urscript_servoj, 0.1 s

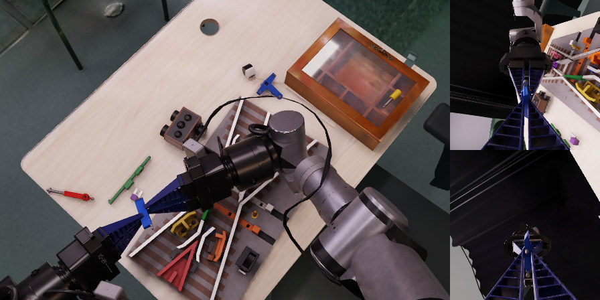R joints -44 -22 14 -27 -126 90 -94, 403 -32 175, 13 99 1, -44 7 -90, 13. L joints -22 37 -29 -86 125 46 -109, 389 -6 184, 21 -97 -16, -43 5 -90, 7. Camera 169 -56 1024, 29 -16 -94, -48 -88 0
servoj([-0.7756, -0.3773, 0.2520, -0.4672, -2.2014, 1.5737, -1.6460]) # right
rq_move(223) # right
servoj([-0.3857, 0.6461, -0.5074, -1.5077, 2.1810, 0.8007, -1.8984]) # left
rq_move(238) # left

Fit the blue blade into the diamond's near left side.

rq_move(255) # right
servoj([-0.3876, 0.6468, -0.5091, -1.5081, 2.1797, 0.7988, -1.9000]) # left
rq_move(255) # left
